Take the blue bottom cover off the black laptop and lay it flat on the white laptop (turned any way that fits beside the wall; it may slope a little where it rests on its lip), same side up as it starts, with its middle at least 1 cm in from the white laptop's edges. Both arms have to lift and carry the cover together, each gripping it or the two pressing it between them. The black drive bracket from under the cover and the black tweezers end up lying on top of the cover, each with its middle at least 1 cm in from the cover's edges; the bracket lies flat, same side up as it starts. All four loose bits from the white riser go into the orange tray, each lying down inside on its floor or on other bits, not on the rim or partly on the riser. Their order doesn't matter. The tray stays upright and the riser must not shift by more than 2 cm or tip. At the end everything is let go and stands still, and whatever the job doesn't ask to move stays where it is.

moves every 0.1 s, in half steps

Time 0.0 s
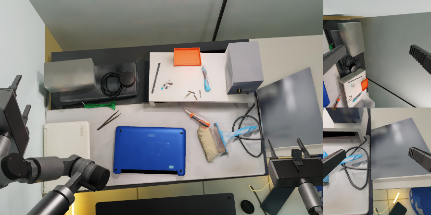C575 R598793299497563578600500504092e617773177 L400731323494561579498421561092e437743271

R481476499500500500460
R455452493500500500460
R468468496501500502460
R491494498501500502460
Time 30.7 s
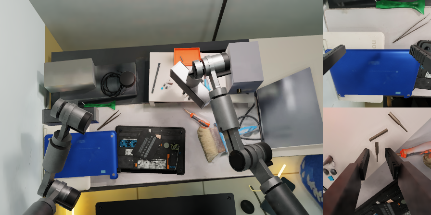C575 R519813344497600505568505426023e551740278 L423801317494599511600505506092e412769258

R500504500
R500500500
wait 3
R500500500500500500495
R500502500500500500495
R500502500500500500479
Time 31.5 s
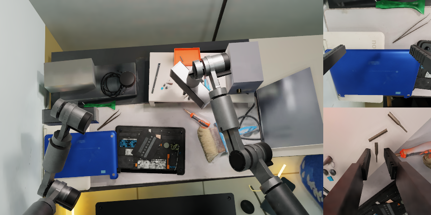C575 R519813344497600504568505426020e551740278 L423801317494599511600505506092e412769258

R500500500500500500480
R497502497500500500490
hold
hold
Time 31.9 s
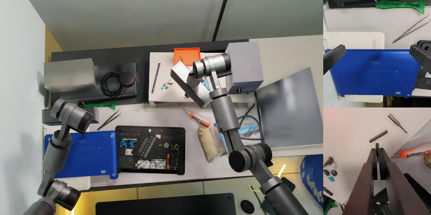C575 R519813344497600505567506426003e551741277 L423801317494599511600505506092e412769258

hold
R500490500
R500480500
R499456498
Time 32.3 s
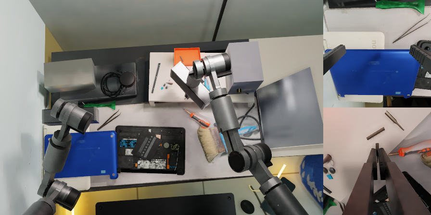C575 R519812343497600504567505426003e550741277 L423801317494599511600505506092e412769258

R502432499
R501456502
R498490501
hold
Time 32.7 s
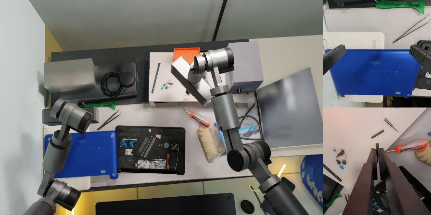C575 R519803344497600505567506426003e549738278 L423801317494599511600505506092e412769258

hold
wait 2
R498502509503502503497e502502499
R488506534511506510497e501506498
R480510565521510515497e503510497
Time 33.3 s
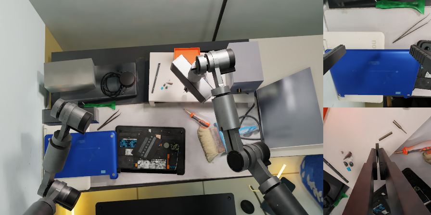C575 R517804349492599511565513425003e549739277 L423801317494599511600505506092e412769258

R479512586528514522497e504516493
R484508599533520524497e501520489
R496504604533524522497e504518491
R507498599532524521497e504516493
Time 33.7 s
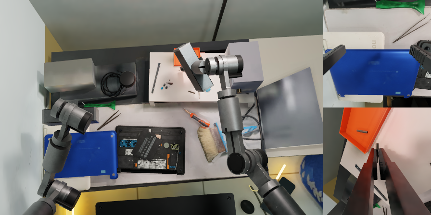C575 R514804371479591537548542423003e550743275 L423801317494599511600505506092e412769258

R516496587529522517497e504518491
R521496565522520513497e502514493
R516498537513512509497e501508496
R507500513505504503497e502502499
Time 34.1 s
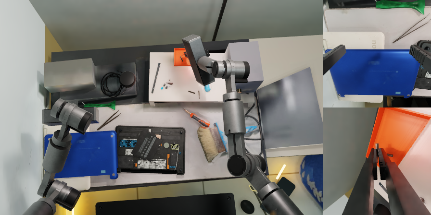C575 R518804383477582552535557425003e550746274 L423801317494599511600505506092e412769258

hold
hold
hold
hold
R500512500e505502503
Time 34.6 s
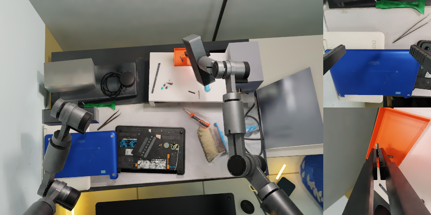C575 R518804383477582552535557425003e551746274 L423801317494599511600505506092e412769258

R500532500e509506502
R500536500e509506502
R500518500e505502503
hold
